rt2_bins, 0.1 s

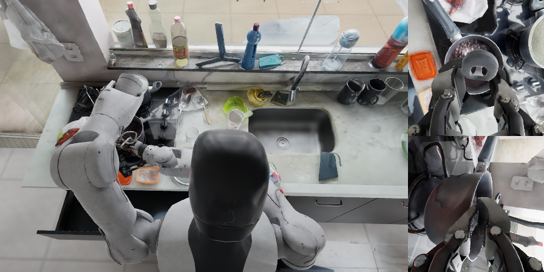R 403 398 150, 43 85 -29, 20 22 95, 0. L 466 422 298, 26 54 -80, 96 -21 17, 28. Camera -100 27 1103, 50 2 -87, 3 -100 -1

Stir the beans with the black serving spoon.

0 128 128 128 128 128 128 255 115 146 124 113 128 139 229
